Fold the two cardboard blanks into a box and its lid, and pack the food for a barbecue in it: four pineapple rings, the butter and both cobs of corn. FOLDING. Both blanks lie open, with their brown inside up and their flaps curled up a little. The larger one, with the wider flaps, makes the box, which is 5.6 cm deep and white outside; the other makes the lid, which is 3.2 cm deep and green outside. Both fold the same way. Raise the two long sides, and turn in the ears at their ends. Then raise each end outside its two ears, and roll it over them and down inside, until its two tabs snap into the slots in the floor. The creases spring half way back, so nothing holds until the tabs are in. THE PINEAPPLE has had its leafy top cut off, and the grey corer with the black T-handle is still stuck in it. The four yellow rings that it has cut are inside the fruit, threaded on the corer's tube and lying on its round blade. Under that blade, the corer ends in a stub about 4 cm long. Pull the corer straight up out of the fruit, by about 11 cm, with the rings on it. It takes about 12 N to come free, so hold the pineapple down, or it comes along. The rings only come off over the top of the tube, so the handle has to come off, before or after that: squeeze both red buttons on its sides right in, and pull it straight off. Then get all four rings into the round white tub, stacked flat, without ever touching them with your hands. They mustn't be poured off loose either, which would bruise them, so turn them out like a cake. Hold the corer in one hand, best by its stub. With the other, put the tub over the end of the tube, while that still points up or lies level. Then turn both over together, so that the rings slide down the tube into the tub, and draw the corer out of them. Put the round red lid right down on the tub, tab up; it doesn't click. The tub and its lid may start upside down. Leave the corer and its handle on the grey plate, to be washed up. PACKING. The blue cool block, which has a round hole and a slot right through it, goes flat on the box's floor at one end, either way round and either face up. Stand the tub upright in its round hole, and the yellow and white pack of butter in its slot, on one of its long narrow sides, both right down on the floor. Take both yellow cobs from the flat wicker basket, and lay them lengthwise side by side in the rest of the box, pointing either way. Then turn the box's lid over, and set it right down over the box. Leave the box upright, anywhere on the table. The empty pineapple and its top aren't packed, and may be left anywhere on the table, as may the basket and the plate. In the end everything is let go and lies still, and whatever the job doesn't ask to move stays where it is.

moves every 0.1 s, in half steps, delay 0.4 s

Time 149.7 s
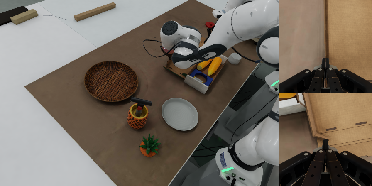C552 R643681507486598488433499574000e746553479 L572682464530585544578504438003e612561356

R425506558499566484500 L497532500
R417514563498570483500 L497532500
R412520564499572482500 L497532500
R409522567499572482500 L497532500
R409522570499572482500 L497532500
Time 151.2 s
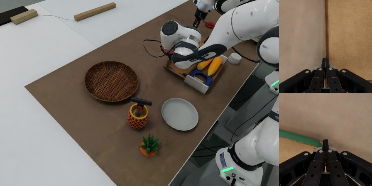C552 R614678527494600498538504593000e724568492 L572682464530585544578504438003e612561356

R542510481506516492500 L497532500
R552508468505518490500 L497532500
R553508463506520492500 L497532500
R550506463505520493500 L497532500
R542484472497518500514 L497532500
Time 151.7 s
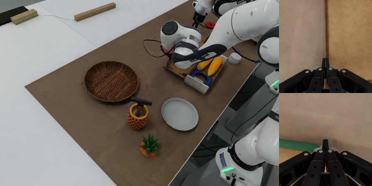C552 R614682527496600497548504587000e722570493 L572682464530585544578504438003e612561356

R533462486490516504505 L497532500
R533448500484514509510 L497532500
R535442509480510513500 L497532500
R553460514475504514507 L497532500
R567478517472502517500 L497532500
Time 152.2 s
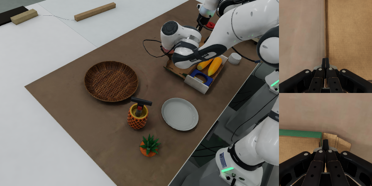C552 R620681521497600497556505583006e727565489 L572682463530585544578504438003e612561356

R587494521466500523507 L497532500
R602502523462500527505 L497532500
R601518521462500527506 L497532500
R595530518465500527500 L497532500
R575540508471500521500 L497532500
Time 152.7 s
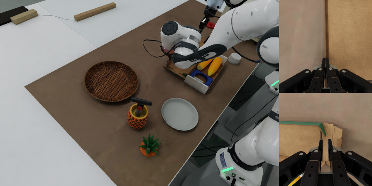C552 R625671522487598483559522578012e735560488 L572682463530585544578504438003e612561356

R559542500474498516500 L497532500
R536530492481496509500 L497532500
R518516487487496504500 L497532500
R503510486492496500500 L497532500
R498506486494498497500 L497532500
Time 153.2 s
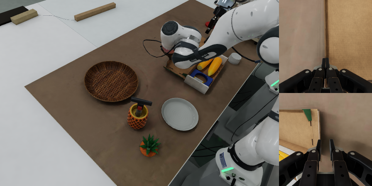C552 R641674528468586461553550569019e744557490 L572682463530585544578504438003e612561356

R499506487494498497500 L497532500
R502508490494498497500 L497532500
R503508494 L497532500
R501508499 L497532500
R499506501 L497532500
